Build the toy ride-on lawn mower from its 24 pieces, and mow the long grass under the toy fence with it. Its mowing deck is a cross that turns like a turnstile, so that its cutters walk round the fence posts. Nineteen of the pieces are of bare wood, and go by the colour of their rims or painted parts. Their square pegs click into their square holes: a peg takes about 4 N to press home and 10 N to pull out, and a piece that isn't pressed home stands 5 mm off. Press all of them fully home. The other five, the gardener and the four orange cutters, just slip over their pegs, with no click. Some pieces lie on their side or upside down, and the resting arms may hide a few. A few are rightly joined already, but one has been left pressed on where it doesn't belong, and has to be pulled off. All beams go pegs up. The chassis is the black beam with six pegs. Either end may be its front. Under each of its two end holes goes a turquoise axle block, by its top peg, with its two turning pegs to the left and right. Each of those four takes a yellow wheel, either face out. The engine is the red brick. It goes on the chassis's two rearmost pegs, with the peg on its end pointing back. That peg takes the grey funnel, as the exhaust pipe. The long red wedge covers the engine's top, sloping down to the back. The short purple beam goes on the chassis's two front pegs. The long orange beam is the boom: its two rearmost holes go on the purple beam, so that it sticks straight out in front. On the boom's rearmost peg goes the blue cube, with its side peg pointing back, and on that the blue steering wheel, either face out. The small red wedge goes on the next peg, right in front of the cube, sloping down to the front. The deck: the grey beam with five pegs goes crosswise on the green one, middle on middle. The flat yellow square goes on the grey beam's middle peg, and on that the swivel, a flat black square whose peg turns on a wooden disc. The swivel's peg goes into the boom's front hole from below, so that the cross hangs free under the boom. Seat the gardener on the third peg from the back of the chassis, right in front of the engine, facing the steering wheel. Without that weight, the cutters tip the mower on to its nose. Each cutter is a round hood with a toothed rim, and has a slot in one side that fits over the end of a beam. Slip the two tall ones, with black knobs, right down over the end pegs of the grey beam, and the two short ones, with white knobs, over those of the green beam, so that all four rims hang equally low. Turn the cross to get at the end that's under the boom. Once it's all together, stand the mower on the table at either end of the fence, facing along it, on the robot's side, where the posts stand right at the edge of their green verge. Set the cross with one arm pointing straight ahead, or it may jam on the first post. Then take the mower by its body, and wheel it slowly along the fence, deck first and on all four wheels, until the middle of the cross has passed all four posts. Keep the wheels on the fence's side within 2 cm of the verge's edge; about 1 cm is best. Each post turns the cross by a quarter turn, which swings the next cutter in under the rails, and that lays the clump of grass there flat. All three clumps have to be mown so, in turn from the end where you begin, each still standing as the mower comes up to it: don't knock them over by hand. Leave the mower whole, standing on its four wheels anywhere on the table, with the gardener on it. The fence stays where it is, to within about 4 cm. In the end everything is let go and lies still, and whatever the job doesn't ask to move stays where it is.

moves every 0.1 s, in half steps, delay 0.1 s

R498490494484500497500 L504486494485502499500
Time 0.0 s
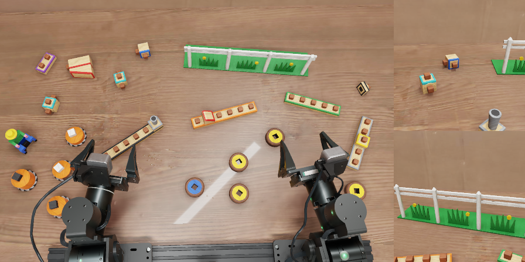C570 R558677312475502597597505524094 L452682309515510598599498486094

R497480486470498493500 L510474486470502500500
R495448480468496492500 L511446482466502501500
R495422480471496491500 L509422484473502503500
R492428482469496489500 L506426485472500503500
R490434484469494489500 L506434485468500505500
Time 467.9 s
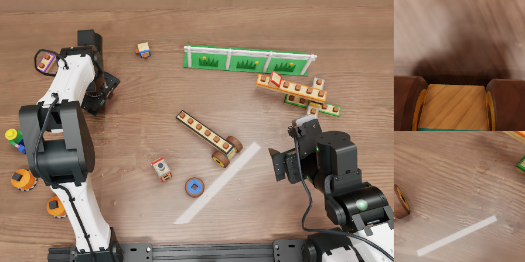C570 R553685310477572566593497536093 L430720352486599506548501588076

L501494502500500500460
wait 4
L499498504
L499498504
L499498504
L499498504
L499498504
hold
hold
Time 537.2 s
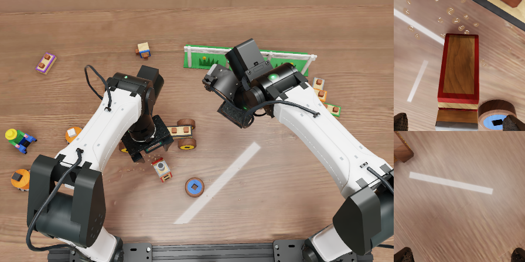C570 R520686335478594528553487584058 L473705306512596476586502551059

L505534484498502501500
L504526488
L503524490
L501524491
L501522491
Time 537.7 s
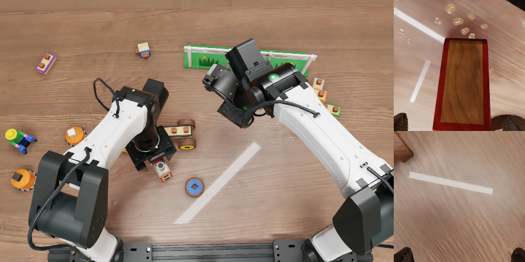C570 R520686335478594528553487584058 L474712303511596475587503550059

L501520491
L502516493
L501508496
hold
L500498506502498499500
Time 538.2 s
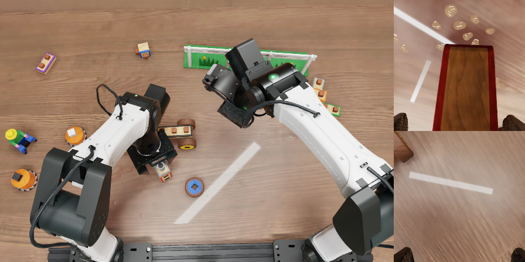C570 R520686335478594528553487584058 L474715302511596475587503550059

L500498513504496499500
L499496517506496498500
L499494515506496498493
L498494511503498497493
L499494509
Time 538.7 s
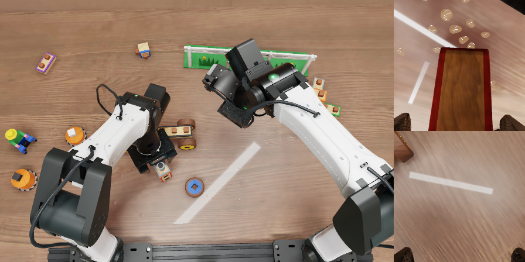C570 R520686335478594528553487584058 L475715303512596476586502550052

L499494509
L501494510
L499494511
L499494511504500499494
L499494511504498499494
L499494511
L499494509
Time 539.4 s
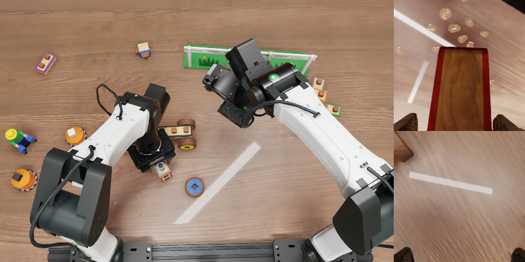C570 R520686335478594528553487584058 L475715303512596476586502551047

L501494508
L502496506
L501496504502500499494
L501498502502500499494
hold
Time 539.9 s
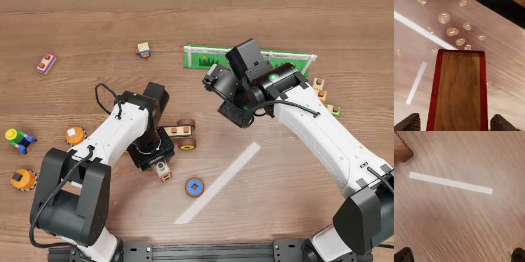C570 R520686335478594528553487584058 L475714303513596477586501551041

hold
hold
hold
L500498500500500500460
L500498500500500500460
L500498500500500500470
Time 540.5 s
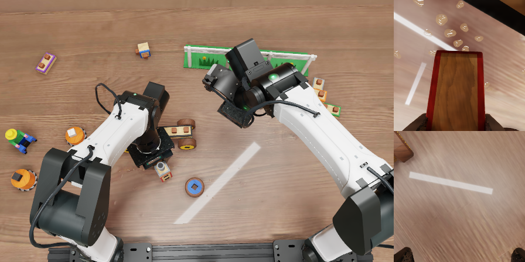C570 R520686335478594528553487584058 L475714304513597477586501551031

L500498500500500500470
L500498500500500500470
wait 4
R522482507500510500500 L503482508504500499490
R542466517501520502500 L505466515508500497490
R563466531503528503500 L504454511508500497490
R573474534503534503500 L501454504
R573482528501532502500 L499462498
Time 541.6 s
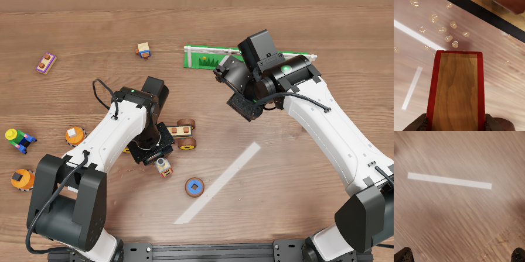C570 R530683339482594530563488577058 L476708306514597481586498551031

R574484525503534503500 L509460490496502501490
R574486525503534503500 L520456483494502502490
R573488522503532503500 L528454482494502502490
R572490520503532503500 L554466479
R572492518503532503500 L574478477500498500490
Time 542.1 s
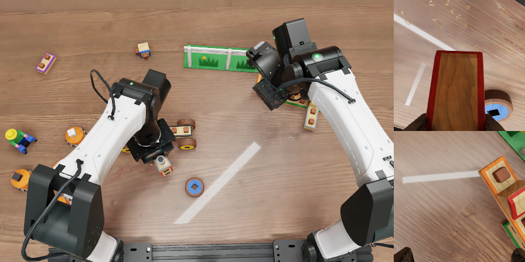C570 R546682345488594532578489562058 L478699304513597479587499550031

R574492519503534503500 L588486472
R562504515503530503500 L588492468498494501490
R547514514505524502500 L589496470496492501490
R537526509503520501500 L588504466494490502490
R525528494498514501500 L560508478495490504490
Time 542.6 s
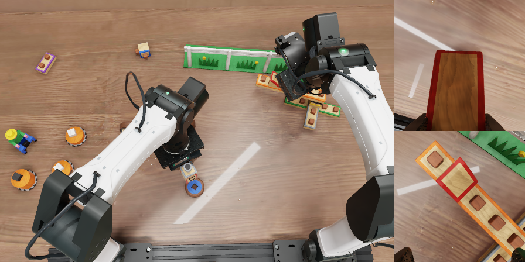C570 R558682350493593537588488547058 L496696299514597481588497548031

R513522489496510501500 L558516472493490504490
R505514490496506501500 L565516467493490504490
R503512490 L583516459493492504490
R501512491 L559516469491492505490
R501512491 L556524466491490505490
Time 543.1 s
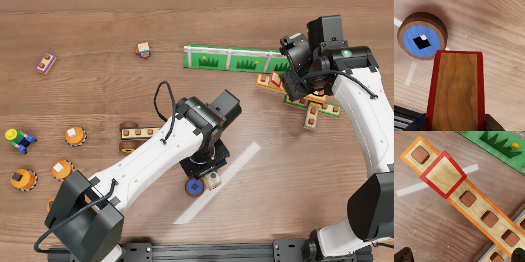C570 R560684349494593536589489544058 L509696293514597481586497550031

R501510491 L561532462491490505490
R501504496 L569534455491492503490
L551530464491494505490
L530540475491494505490
L520548485493494504490
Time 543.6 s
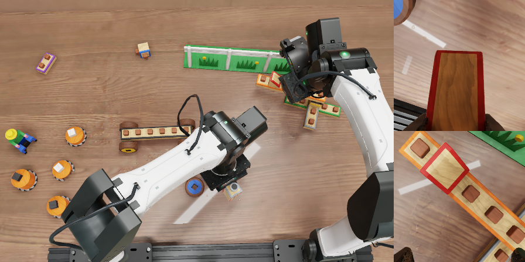C570 R560686348494594535590490543058 L519699289516597481585496553031

L513556481492496507490
L501562472489498512490
L493560468489500512490
L490556472489500512490
L489552474489500512490
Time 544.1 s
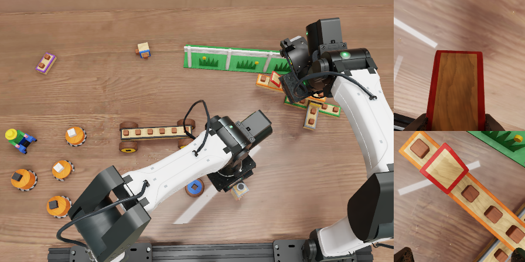C570 R560685348494593535590489543058 L522703290519597483583493555031

L489552474489500512490
L487554475489502512490
L487554473489502512490
L487550473489502512490
L487542473489502512490
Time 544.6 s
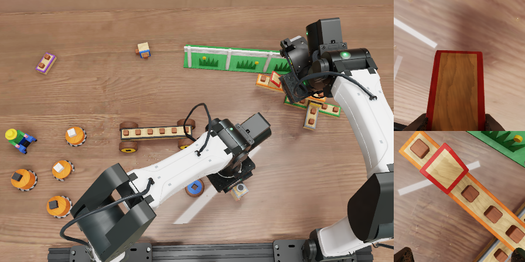C570 R560685348494593535590489543058 L522707290519597482583494555031

L487538475491502511490
L487536475491502511490
L487536475491502511490
L487536475491502511490
L491530480492500509490
L494516489496500506490
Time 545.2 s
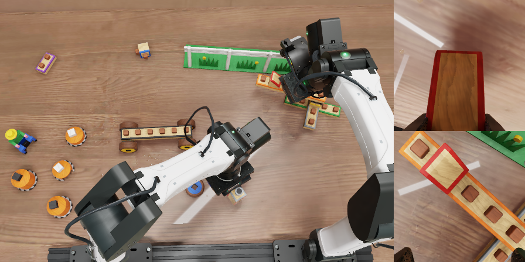C570 R560685348494593535590489543058 L521711287515597479584499554031

L498506494
hold
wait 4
L496514493497500503490
L491526486496500506490
L490526491496500506490
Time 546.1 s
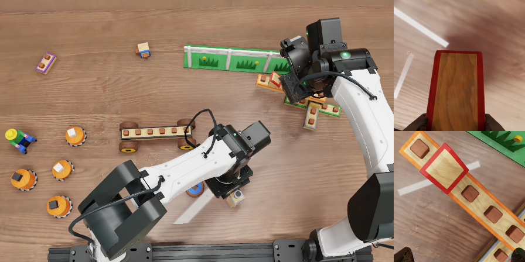C570 R560685348494593535590489543058 L520713285512597477584502554031

L494518500499498503490
L503508508501498497490
L506504513502498495490
L506504513502498495528
L506504511503498497528
L503504509501498497522
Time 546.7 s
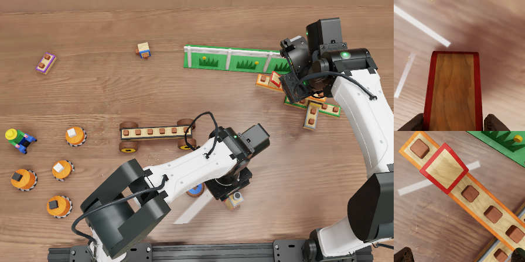C570 R560685348494593535590489543058 L521714286514597478584501554057

L498502505
L498502505
L498502505
L498502505
hold
L501482510503500497500
L506464519506498494500
L504446524506498494500
L503428528506498494500
L501418529499502490500
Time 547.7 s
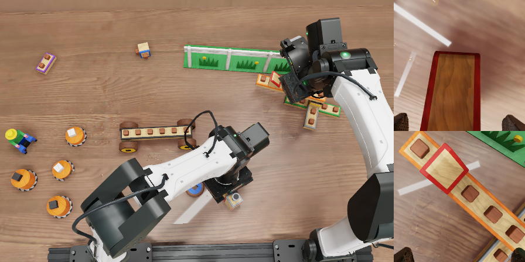C570 R560685348494593535590489543058 L519712286511596476583504556058

L498416526490506489500
L496430533481508481500
L500448538472508474500
L500468538466508467500
L501474534464508464500
